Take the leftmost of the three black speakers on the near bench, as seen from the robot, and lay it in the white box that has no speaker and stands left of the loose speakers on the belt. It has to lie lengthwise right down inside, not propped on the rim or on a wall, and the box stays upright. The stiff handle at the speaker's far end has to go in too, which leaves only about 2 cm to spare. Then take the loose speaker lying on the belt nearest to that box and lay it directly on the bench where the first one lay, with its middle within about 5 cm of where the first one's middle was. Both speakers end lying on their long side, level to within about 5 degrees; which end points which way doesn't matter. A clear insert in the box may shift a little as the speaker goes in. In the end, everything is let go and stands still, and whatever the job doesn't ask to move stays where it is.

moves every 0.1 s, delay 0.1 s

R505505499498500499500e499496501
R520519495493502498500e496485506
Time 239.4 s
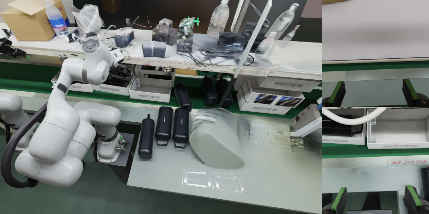C551 R437653436506587549599500487091e397642299 L261651487506586550599501486091e256611336

R542540487485503496500e491468513
R565563474475504495500e487449523
R580583457467503495500e483432535
R585596437460502497500e484419547
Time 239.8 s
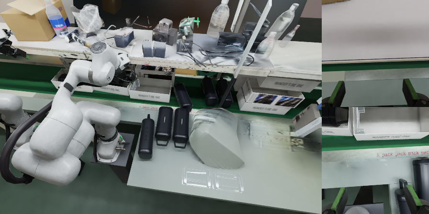C551 R448665432512592536598494484091e396637301 L261651487506586550599501486091e256611336

R561572449469501500500e488434540
R555574434467500502500e494432547
R550576418465498504500e500432553
R544583398461496508500e505432559
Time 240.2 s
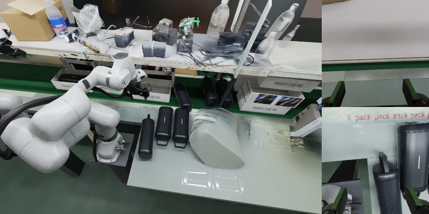C551 R467688414513599503598487485091e392619312 L261651487506586550599501486091e256611336

R528562422471496508500e506447548
R517555421473496510500e511451549
R510547423475495511500e514458546
R504543424478495511500e514464542
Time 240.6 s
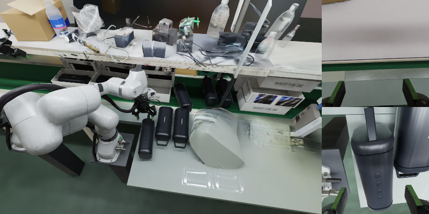C551 R474706391507597475599491490091e393606323 L261651487506586550599501486091e256611336

R500533441484496510500e512473534
R500520465491497506500e508482523
R502510484496497503500
R503505494499497501500
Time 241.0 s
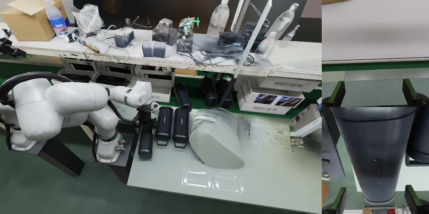C551 R474717372498590456600500494091e396598332 L261651487506586550599501486091e256611336

R504503497
R504502498
R504502498
R503501498
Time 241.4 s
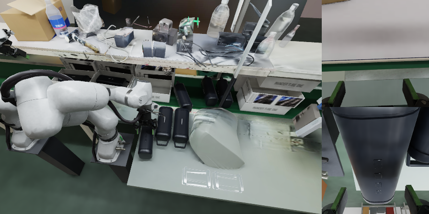C551 R475718371498589455600500496091e397597334 L261651487506586550599501486091e256611336

R501501499
hold
hold
hold
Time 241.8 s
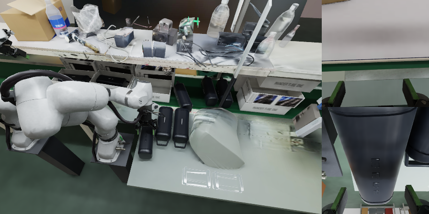C551 R475718370498590456600500496091e397597334 L261651487506586550599501486091e256611336

hold
R499507500
R499514499
R499518498
R499519498
R500517499498503500500
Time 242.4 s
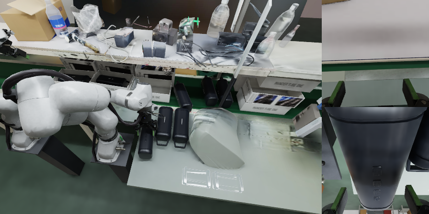C551 R475721370499590457600501498091e398596335 L261651487506586550599501486091e256611336

R500514499498503499500
R501512499498503499500e519493508
R501510500498502499500e517495505
R501509501
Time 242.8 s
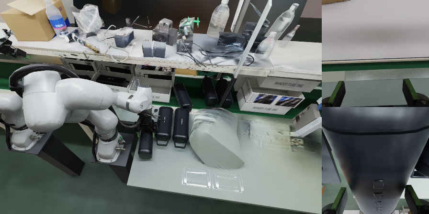C551 R475726370498590456600501497091e402593339 L261651487506586550599501486091e256611336

R501507503
R501508502
R501508502
R501508502
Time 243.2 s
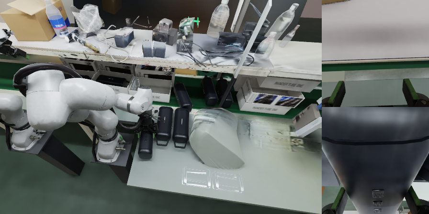C551 R475728370498590457600501497091e405592339 L261651487506586550599501486091e256611336

R501508502
R501508502e516497505
R500508501e517497505
R500507501
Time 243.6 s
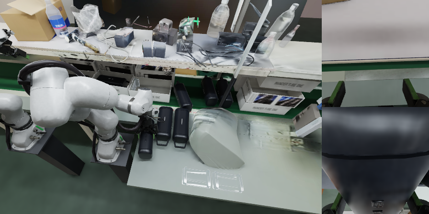C551 R475730370498590457600501498091e407591341 L261651487506586550599501486091e256611336

R500507502
R500505502
R500503501
R500502501
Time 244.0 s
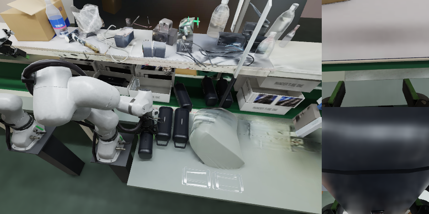C551 R475732370498590457600501498091e410591342 L261651487506586550599501486091e256611336

hold
hold
hold
hold
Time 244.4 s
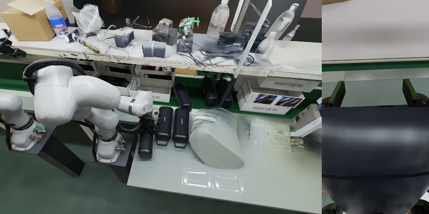C551 R475732370498590456600501497091e410590343 L261651487506586550599501486091e256611336

hold
hold
hold
hold
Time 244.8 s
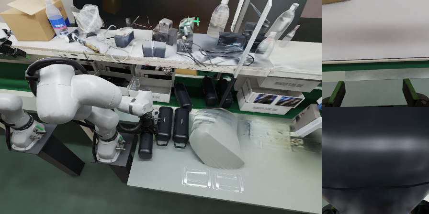C551 R475733370498589455600500496091e412590344 L261651487506586550599501486091e256611336

hold
hold
R500498500500501500460
R500498500500501500460
R499499500500500500460
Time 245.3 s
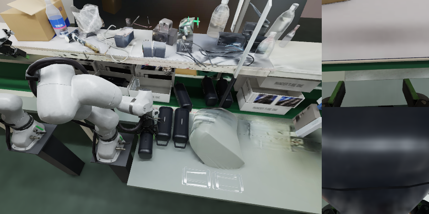C551 R475733370498589455600500496090e412590344 L261651487506586550599501486091e256611336

R499498500500500500460
R499498500500500500460
R499498500
R499498500
R499498500
R499499500
R500499500
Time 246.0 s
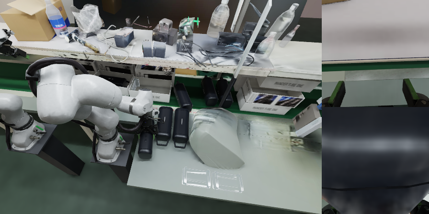C551 R475733370498589455600500496090e412590344 L261651487506586550599501486091e256611336

hold
R500494501
R499490502499499501490
R500485503
R502483505499498501490
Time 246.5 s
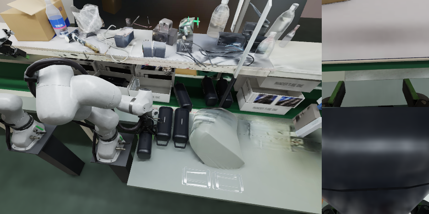C551 R474732370496589454600501494090e411591342 L261651487506586550599501486091e256611336

R504481506
R504480506499498500490
R505478506498498500490
R506476506498497501490
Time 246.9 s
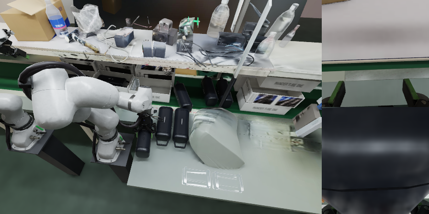C551 R472728370495588453600503494090e409592340 L261651487506586550599501486091e256611336

R507474507498497501490e497509484
R508472507498497501490e498509484
R508470510497496501490
R508467512497495501490
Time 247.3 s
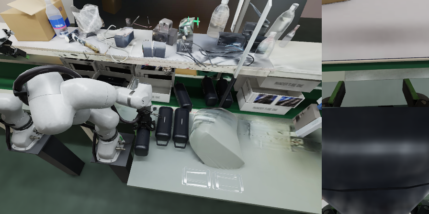C551 R470722371493586450600505494090e407594336 L261651487506586550599501486091e256611336

R510463518497492500490
R512460524498488499490
R517463534500483498490
R520467542502479497490
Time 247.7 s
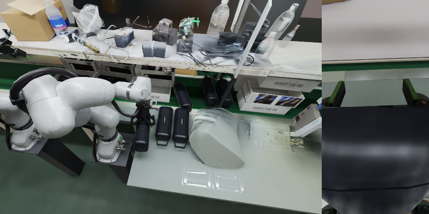C551 R470713376495584447600507501090e407596333 L261651487506586550599501486091e256611336

R519475535502482497490e513504493
R520478537503480496490e515503494
R521478539503478496490
R520481532503482496490
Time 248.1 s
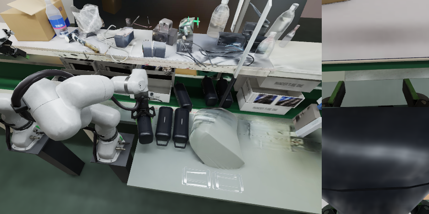C551 R473708385505586448599505516090e409597330 L261651487506586550599501486091e256611336

R524479537503480495490
R526479541504477494490
R525481536503480494490
R526481541505479493490
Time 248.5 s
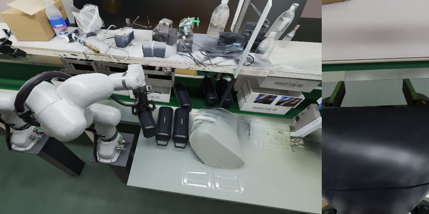C551 R475704394516587453593502536090e412598329 L261651487506586550599501486091e256611336

R527480545505476493490
R525482539505480494490e513501499
R525481543506479494490e514502498
R525480549507476493490
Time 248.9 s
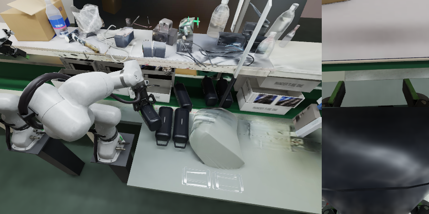C551 R478701403526587459586498551090e415599328 L261651487506586550599501486091e256611336

R523484542507480494490
R522484545508479494490
R522484549509477494490
R523484556511474493490
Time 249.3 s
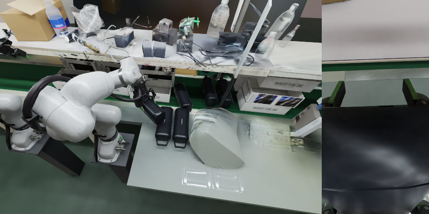C551 R481699411535588468577493564090e417600327 L261651487506586550599501486091e256611336

R522484560513472493490
R519486560514472493490
R516488559515472493490
R513491558517473493490
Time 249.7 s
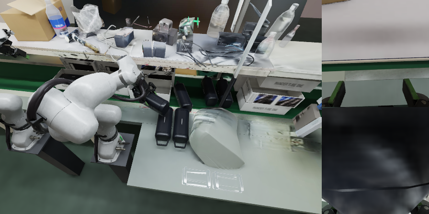C551 R486696426546588488558481579090e420601326 L261651487506586550599501486091e256611336

R510492557518473494490e516511490
R507493555518474494490e517510491
R505493553518475494490
R503492550517476495490
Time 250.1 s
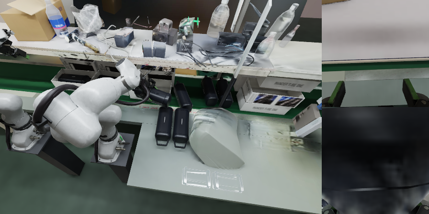C551 R489697438550586508540468586090e423603324 L261651487506586550599501486091e256611336

R502492547516478495490
R502492544515480496490
R502492542514481496490
R502493540513483496490
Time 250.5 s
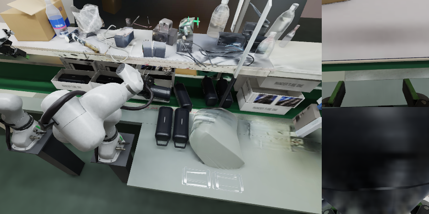C551 R489697449550581531521454586090e428604323 L261651487506586550599501486091e256611336

R504492539513484496490
R504492539513484496490
R504492539512484497490
R504492539512484497490
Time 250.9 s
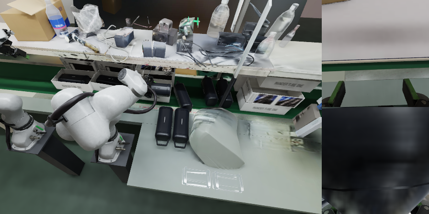C551 R489698456548575545508445583090e434605325 L261651487506586550599501486091e256611336

R503492540513484497490
R501493541513486497490e539503520
R499494542513488498490e542509518
R497494542512492499490
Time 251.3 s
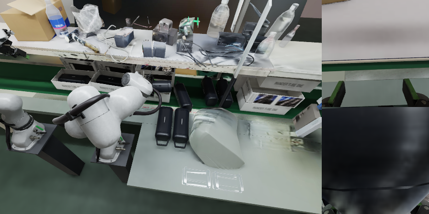C551 R491699464545569556498438578090e444606328 L261651487506586550599501486091e256611336

R494495542512496500490
R494495541511501500490
R493496539511505500490
R494493530509503500490
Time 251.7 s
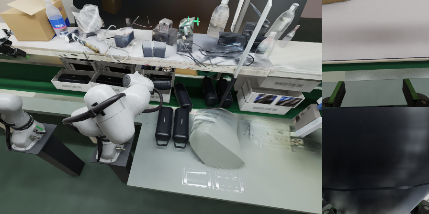C551 R490701472545565561498433574090e454609333 L261651487506586550599501486091e256611336

R494493527508503501490
R496493524507503500490
R498494523507504500490
R498493522506502499490
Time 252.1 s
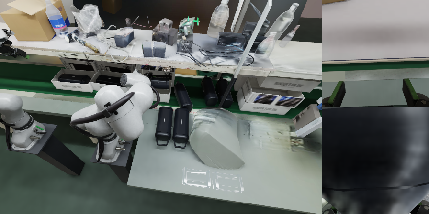C551 R488703478550563559506429571090e462613337 L261651487506586550599501486091e256611336

R497493522506501499490
R498492521506501499490
R499492520505501499490
R499492521505501498490e507496518
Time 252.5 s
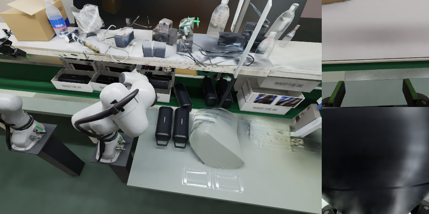C551 R487704481553562557510428569090e465613340 L261651487506586550599501486091e256611336

R499492521505500498490
R499492518504499498490
R500491515504497498490
R501490513503497497490
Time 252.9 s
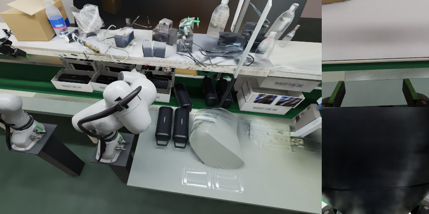C551 R487705484555562556514427567090e468614344 L261651487506586550599501486091e256611336

R502490511503496497490
R502490511503496497490
R502490512503496497490
R501491511502496498490
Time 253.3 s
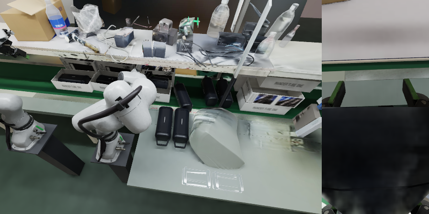C551 R487704484556561557514426566090e468614344 L261651487506586550599501486091e256611336

R499494509502497499490
R499497505
hold
hold
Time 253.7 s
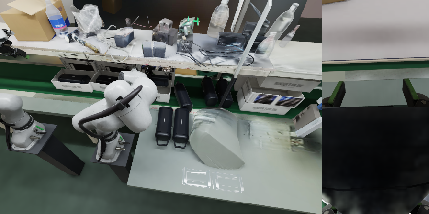C551 R487702487555558560511424564090e468613345 L261651487506586550599501486091e256611336

R500502498
R501501498
hold
hold
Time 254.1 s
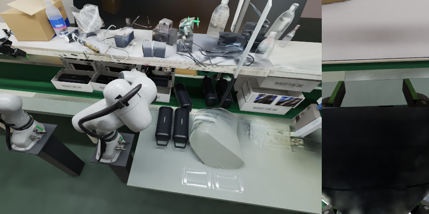C551 R487702487555559560511424564090e468613345 L261651487506586550599501486091e256611336

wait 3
R502508502497500500490
R503516504495500500490
R504521506493500501490
R505522509492500501490
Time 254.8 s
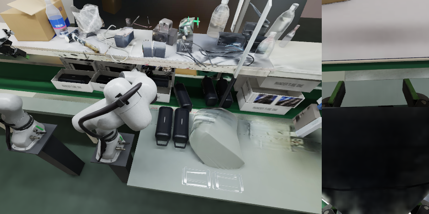C551 R488705487555560558511425566090e468612347 L261651487506586550599501486091e256611336

R505519510492500500490
R506517510492500500490
R507516509493500500490
R508515508493500500490
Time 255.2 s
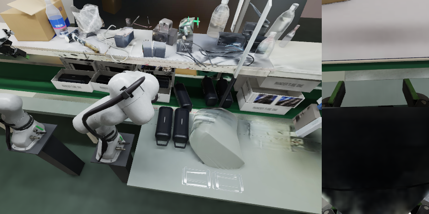C551 R489709489554563556512428569090e470612353 L261651487506586550599501486091e256611336

R507515507493500500490
R506515507492500500490
R504516507492500500490
R503516507491500499490
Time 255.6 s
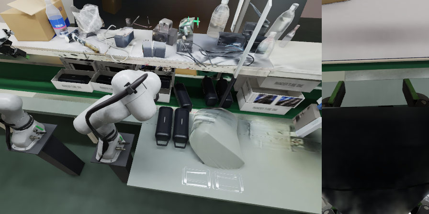C551 R491713492553566553513431572090e473612358 L261651487506586550599501486091e256611336

R503516506491500499490
R503516505491500499490
R503516503491500499490
R503517502490501499490
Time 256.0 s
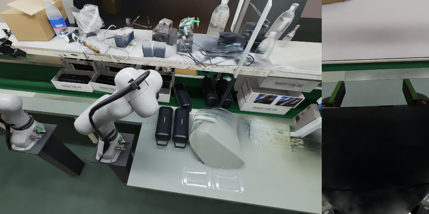C551 R491716495552568551513434574090e475613363 L261651487506586550599501486091e256611336

R503518501490501499490
R502519501490501499490
R502519500489500499490
R501519498489500499490
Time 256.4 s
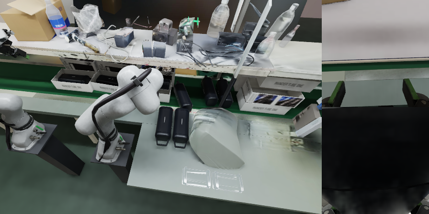C551 R491721497551572547514439578090e476614368 L261651487506586550599501486091e256611336

R501517497488500499490
R501517497488500499490
R501515496488500499490
R501515496488500499490
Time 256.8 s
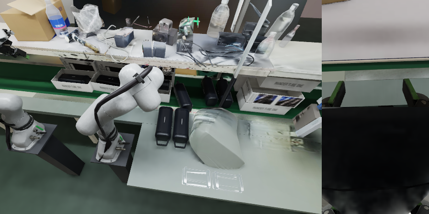C551 R490724497551575542515444582090e477615372 L261651487506586550599501486091e256611336

R501514495487500499490
R501514494487500499490
R501513494487500499490
R501513494487500500490
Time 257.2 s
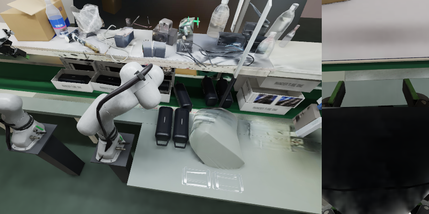C551 R490727498550579536515452586090e477615376 L261651487506586550599501486091e256611336

R501513493487500500490
R501513493487500500490
R501511493489499499490
R501509492491499499490
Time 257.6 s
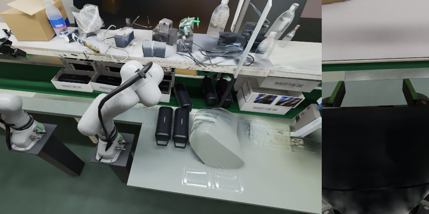C551 R490729498549582530516458589090e478615379 L261651487506586550599501486091e256611336

R501508492493499499490
R501507491494500499490
R501507491494500499490
R500507491494500499490
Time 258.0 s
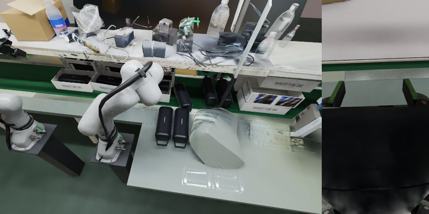C551 R490730498549582528515460590090e478616380 L261651487506586550599501486091e256611336

R500506493495500500490
R499504495496500500490
R499502498
R500501498
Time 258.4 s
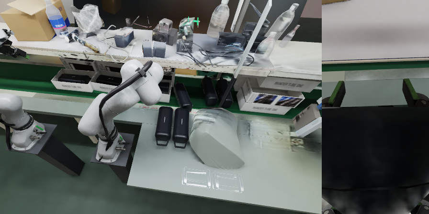C551 R490731497550583525515463592090e478616381 L261651487506586550599501486091e256611336

hold
R500501498
R500501498
R500501498
R500501498
R500501498
R500501498
hold
R500501499500500500514
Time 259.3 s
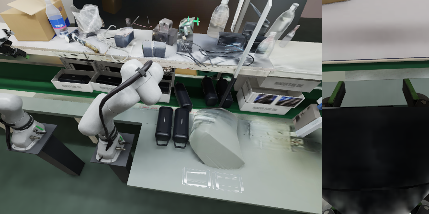C551 R490731497550583524515464592090e478616381 L261651487506586550599501486091e256611336

R500500500
hold
hold
R498500498502500500500
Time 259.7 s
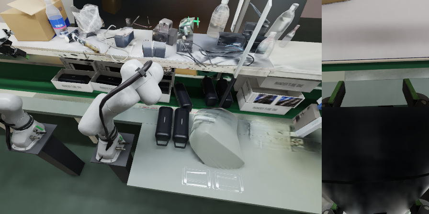C551 R491731497550583524515464592091e478616381 L261651487506586550599501486091e256611336

R497498497504500500500
R497496496506500500500
R497494495508500500500
R496493495509500500500
